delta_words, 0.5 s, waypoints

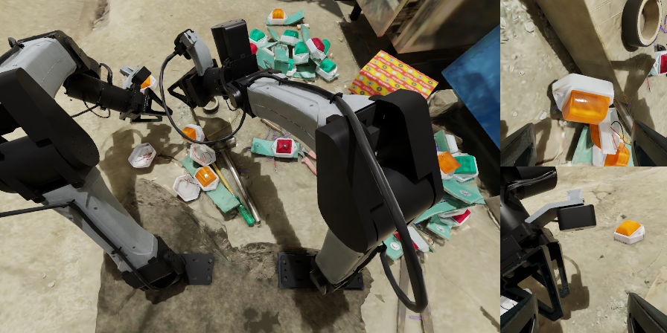R -165 367 360, -88 36 30, 40 23 89, 60. L -243 455 336, 69 72 12, 72 -67 -17, 63. Camera 563, 1 93 37, 100 -1 0

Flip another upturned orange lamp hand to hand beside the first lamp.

R right 13 up 8 away 1 tipaway 3 cw 2 tipright 1 open 1 L right 14 down 11 near 19 tipaway 5 cw 16 tipleft 6 open 1
